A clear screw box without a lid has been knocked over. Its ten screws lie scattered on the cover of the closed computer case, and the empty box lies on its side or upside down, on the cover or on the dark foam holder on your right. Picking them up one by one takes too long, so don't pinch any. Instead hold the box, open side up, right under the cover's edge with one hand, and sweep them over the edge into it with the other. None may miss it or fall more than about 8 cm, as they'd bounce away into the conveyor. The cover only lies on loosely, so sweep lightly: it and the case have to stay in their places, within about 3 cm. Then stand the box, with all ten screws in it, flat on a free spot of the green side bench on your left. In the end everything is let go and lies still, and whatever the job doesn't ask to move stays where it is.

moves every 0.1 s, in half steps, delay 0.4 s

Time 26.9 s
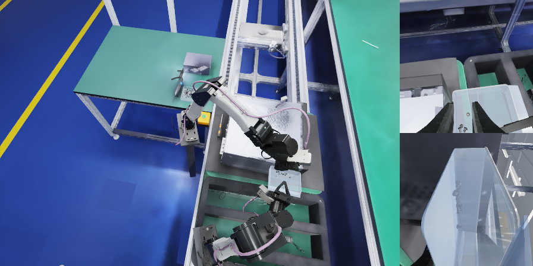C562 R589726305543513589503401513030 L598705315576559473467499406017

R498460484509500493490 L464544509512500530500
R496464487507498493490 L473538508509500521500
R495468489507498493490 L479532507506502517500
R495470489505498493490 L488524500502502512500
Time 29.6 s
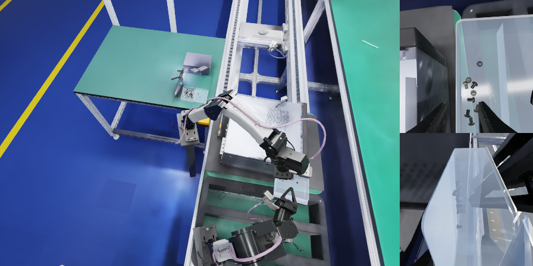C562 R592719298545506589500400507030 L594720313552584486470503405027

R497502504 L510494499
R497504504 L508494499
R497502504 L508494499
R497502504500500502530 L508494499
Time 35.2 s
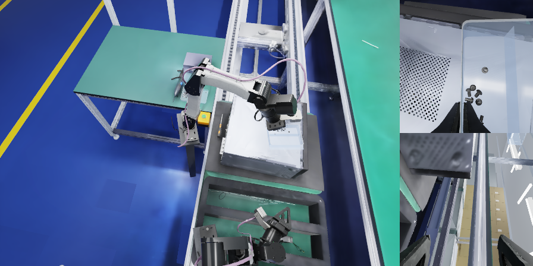C562 R582718277560511579503401511059 L586698363558582501499502400002

L461508632500468498498
L451512630500468500498
L448514628500468500498
L440516627500466500498
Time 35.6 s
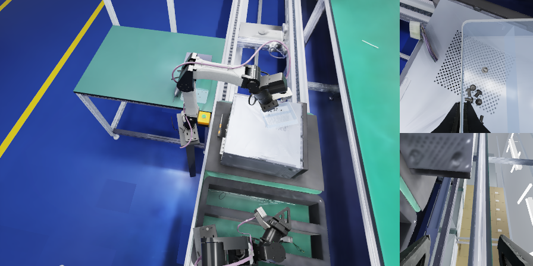C562 R582718277560511579503401511059 L580697388557581513521502402002

L434518624500466500498
L428518623500466500498
L428518623500466498498
L426520623500466498498
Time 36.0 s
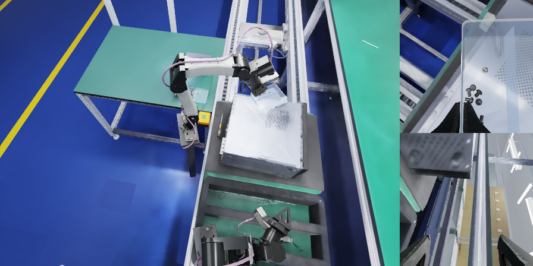C562 R582718277560511579503401511059 L570697411553581525541501409002

L427522619500468498498
L425524615500470498498
L424528610500470498498
L419532602500472498498
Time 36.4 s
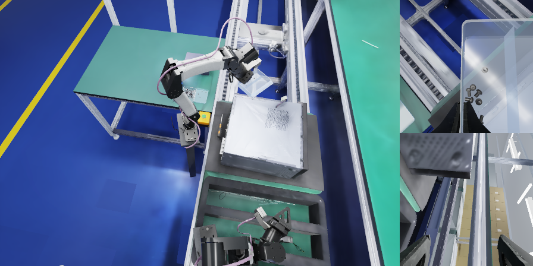C562 R582718277560511579503401511059 L554699433546581538562502422002

L418534595500472498498
L413538587500474498498
L410538582503474496498
L405546575503474496498
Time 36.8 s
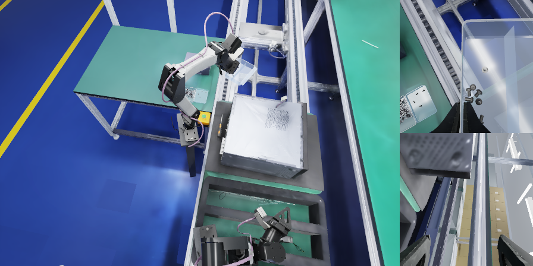C562 R582718277560511579503401511059 L536704454534581548580502440002

L399550571503474496498
L396554562503476496498
L393556560503476496498
L391562553503478496498
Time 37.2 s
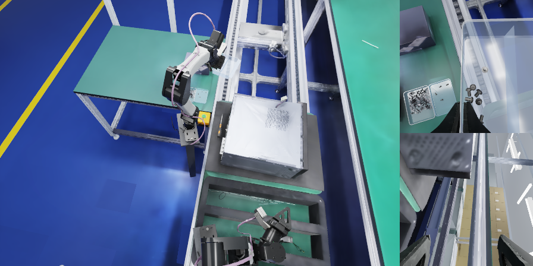C562 R582718277560511579503401511059 L517710466522582553591502459002

L388568551503478496498
L386574547503478496498
L382574546503478496498
L390568547505482497498
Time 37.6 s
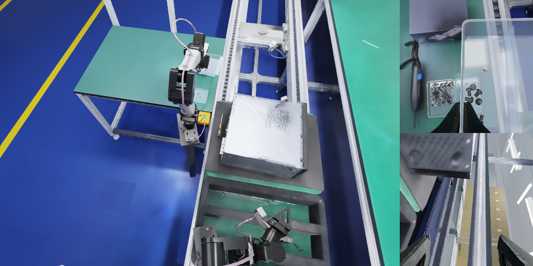C562 R582718277560511579503401511059 L498717472513581557597502475002

L396562548505482495498
L417552543507488495498
L432546539505490495498
L457536532505496495498
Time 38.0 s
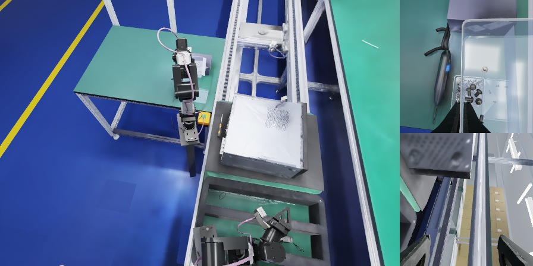C562 R582718277560511579503401511059 L476727476502582557600502494002

L474530527505500495498
L491518523505504495498
L499514520503504494498
L506516517501504494498
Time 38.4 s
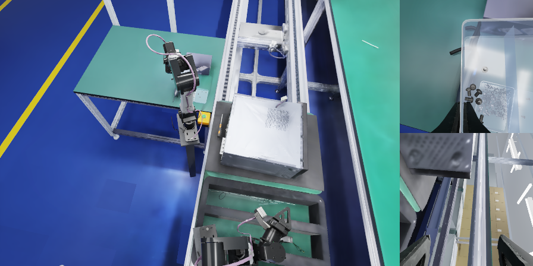C562 R582718277560511579503401511059 L461735480494581558600503506002

L506518513499504494498
L506518513499504494498
L506518513499504494498
L507514511499504494498
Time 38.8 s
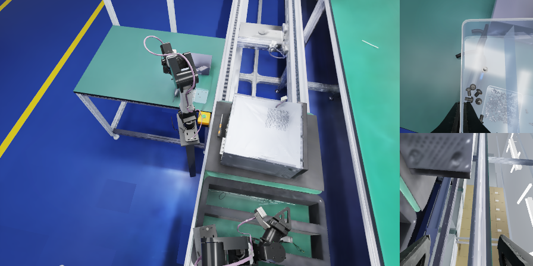C562 R582718277560511579503401511059 L458735481493580559600503507002

L503502510
L501494508
L499490508
L497492506
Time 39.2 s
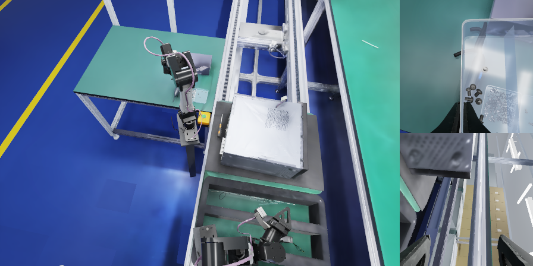C562 R582718277560511579503401511059 L458738482495581558600501507002

L497496504
hold
hold
hold
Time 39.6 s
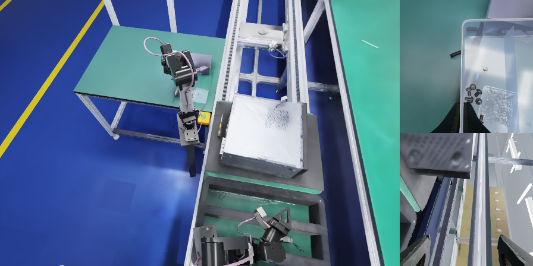C562 R582718277560511579503401511059 L459738483497581559600500505002

L490508501
L482514501500498502498
L458534508500496502498
L439548514500494500498
L419566519500492500498
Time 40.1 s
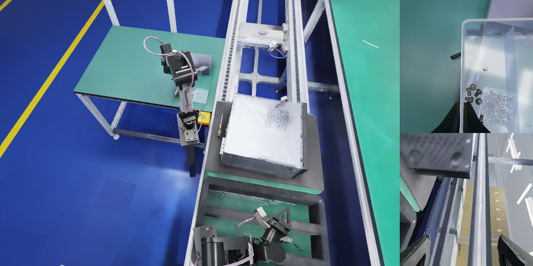C562 R583718277560511579503401511059 L459738483497581559600500505002

L406570523500492502498
L403570529504492503498
L402568533506494503498
L405568531506494503498
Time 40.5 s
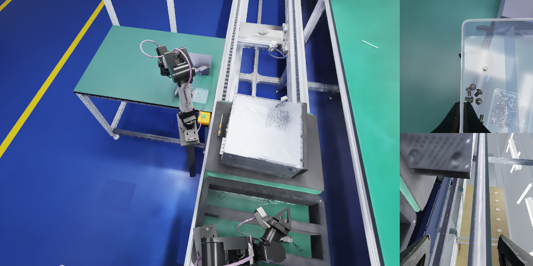C562 R583718277560511579503401511059 L451744484495582557600499509002

L407570529504496503498
L417572527502496502498
L428574522
L449578515502500500498
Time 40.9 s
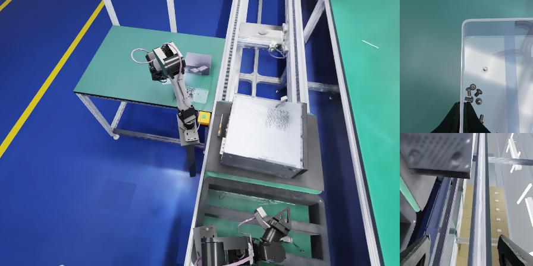C562 R583718277560511579503401511059 L434758487491583555599499517002

L464580509
L481574503
L491566505
L499548504
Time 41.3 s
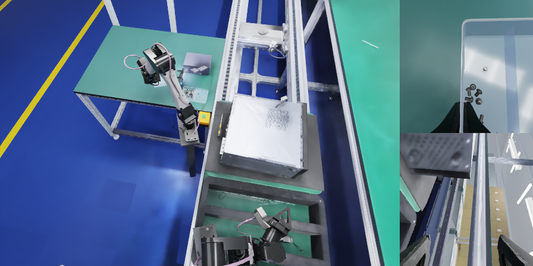C562 R583718277560511579503401511059 L419770491488582555598501521002

L503534505
L506524501
L506522499
L508520497
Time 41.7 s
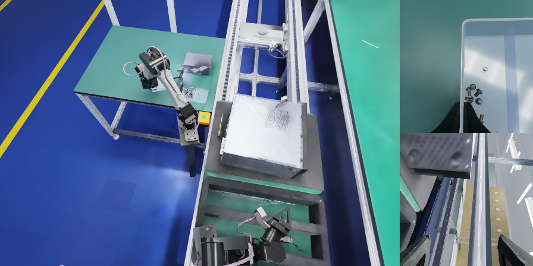C562 R583718277560511579503401511059 L414783492487582555598501521002

L511522491
L512522490495500495522
L512524488495500495522
L514526484493500495516
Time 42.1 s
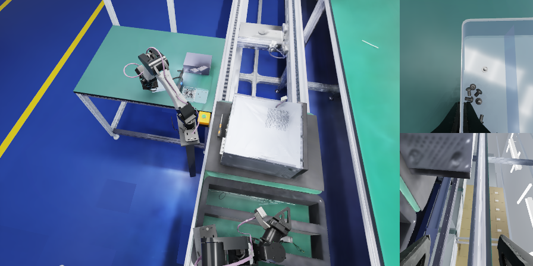C562 R583718277560511579503401511059 L413784494487581558598501520002

L522536473489498492500
L525540467485498492500
L523536469487498492500
L520528475489498494500
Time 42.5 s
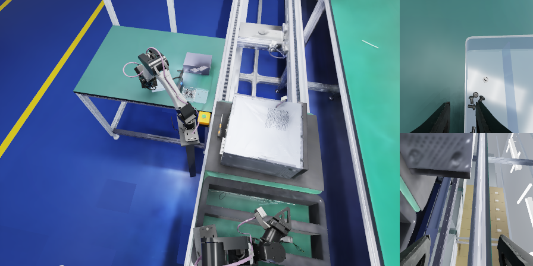C562 R583718277560511579503401511059 L412782496486578561598502520023

L514494476490498497500
L509464477494500497500
L510442469494500497500
L506420469
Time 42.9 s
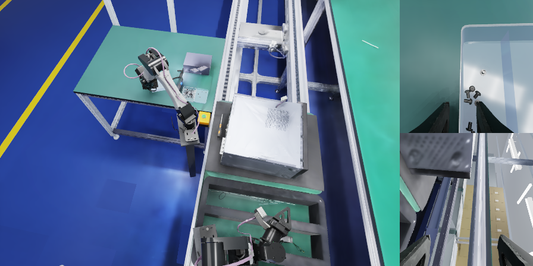C562 R583718277560511579503401511059 L414786494488580558598500519024

L495396475
L493384481503500507500
L494388483505502507500
L499398482
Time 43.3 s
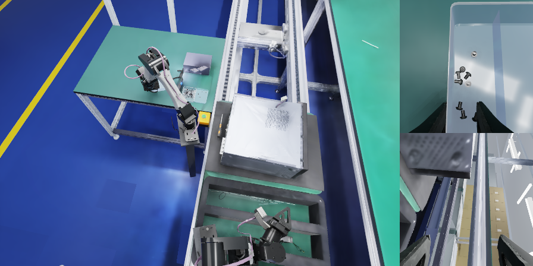C562 R583718277560511579503401511059 L417783489491583555598497520024

L501422482
L502442486
L503458492
L503468496
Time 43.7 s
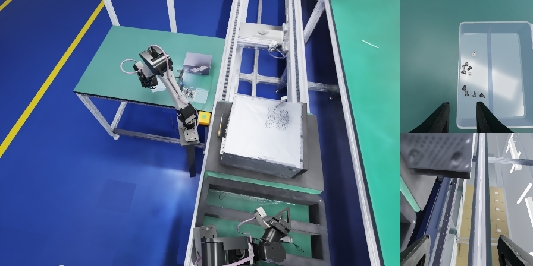C562 R583718277560511579503401511059 L416770486489583555598499521024

L500468502
L497464506506502503500
L495462507507502505500
L493462507507502505500
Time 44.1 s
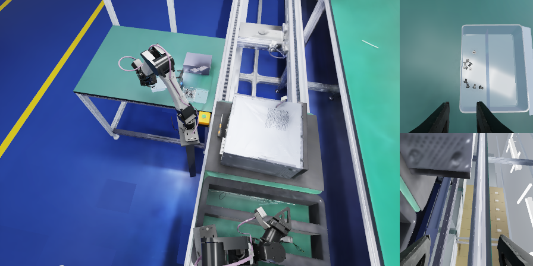C562 R583718277560511579503401511059 L417766483490584554598499521024

L493466509507502505500
L495478505
L500494502
hold
